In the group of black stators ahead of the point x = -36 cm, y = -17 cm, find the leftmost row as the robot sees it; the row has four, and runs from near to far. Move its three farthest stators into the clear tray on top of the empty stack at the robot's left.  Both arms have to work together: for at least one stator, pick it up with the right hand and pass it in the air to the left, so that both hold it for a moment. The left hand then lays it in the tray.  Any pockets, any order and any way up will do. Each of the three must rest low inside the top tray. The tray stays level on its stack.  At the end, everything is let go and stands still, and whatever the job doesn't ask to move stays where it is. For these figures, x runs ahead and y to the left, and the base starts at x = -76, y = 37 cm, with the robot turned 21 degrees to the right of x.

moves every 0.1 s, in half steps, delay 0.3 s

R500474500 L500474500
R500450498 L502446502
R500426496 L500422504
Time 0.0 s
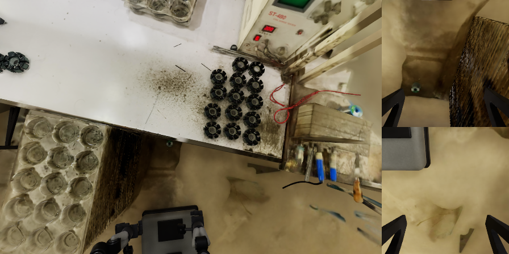C581 R526741144500600498492502600089e586652098 L435741142498600502401498490089e381665078

R500414498e492432471 L500408504
R502422498e488434471 L499418506
R504434502 L500432504
R506466501 L502462500e506466497
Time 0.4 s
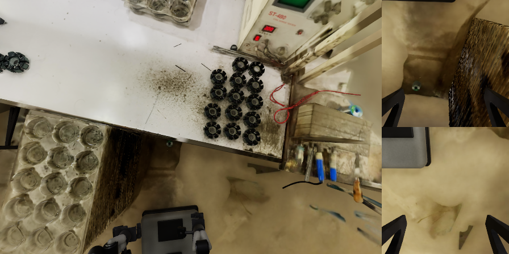C581 R526728144499600498491502600089e585647095 L435729141499600501401499489089e382659078

R502490496 L500482502e506478499
R500500496 L500492504
R499500494 L499496506
R499500494 L502496504
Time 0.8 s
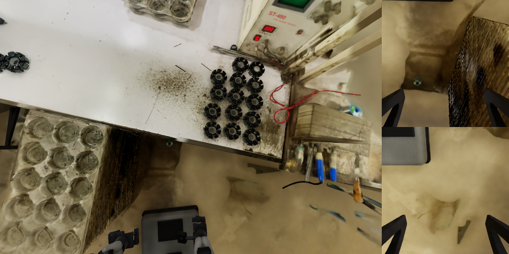C581 R526721145500600499492501600089e584639091 L435721141498600501401498489089e382653077

R499500494 L504496504
L502496504
L500496502
hold
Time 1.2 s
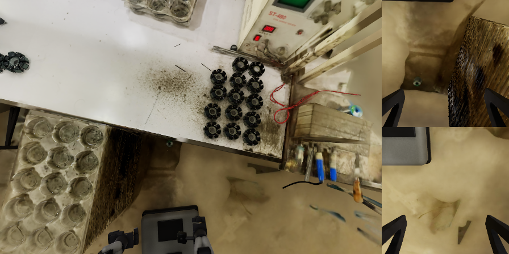C581 R526721145500600498492502600089e584639091 L435721141498600501401498489089e382652076

hold
hold
hold
R500486498e500486500 L500486500e500486500
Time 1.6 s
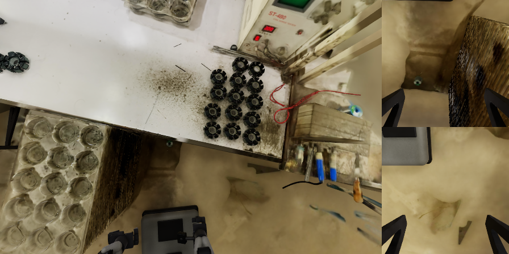C581 R526721144500600498492502600089e584639091 L435720142498600502401498490089e383651076

R500472500e500472500 L500472500e500472500
R502462504e502462502 L502464500e498464502
R504466500e503460508 L504462500e496464504
R502462498e505454510 L504460496e494458503
R504460500e505452512 L504460496e494458505
R504474502e507464513 L506474495e494470505
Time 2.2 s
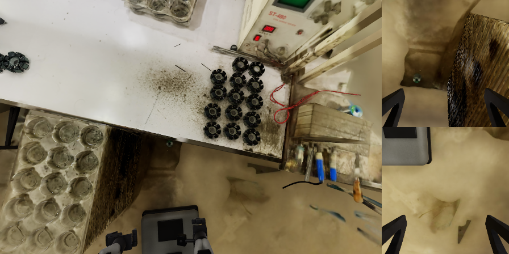C581 R526715144500600498492502600089e584635090 L434715142497600503401497490089e383647076

R504470502e505462512 L506472495e494468503
R502466502e505460510 L504470494e494464503
R502458504e505454510 L504460496e496458504
R501456506e505452510 L504458498e494456503
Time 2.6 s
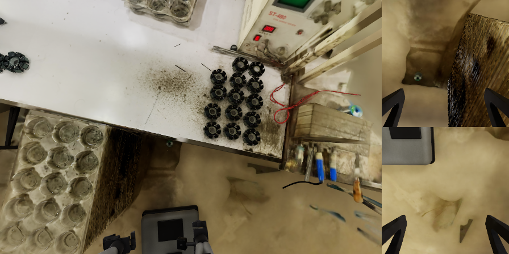C581 R526710143499600496492504600089e584629090 L434709142498600502401498490089e383641076

R502460500e505452512 L502460498e494456503
R502456502e505450510 L504460494e494454503
R502458504e505452512 L504458498e494456503
R502460500e507450513 L504458496e494456505
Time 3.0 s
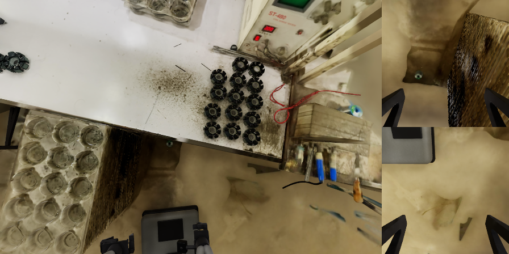C581 R526703144499600497492503600089e584623090 L434702142497600503401498490089e383635076

R502456502e505448510 L504458494e494454503
R502454504e503450508 L504460494e496454504
R501456506e505452510 L504460498e496458504
R502460500e505452512 L502458498e494456503
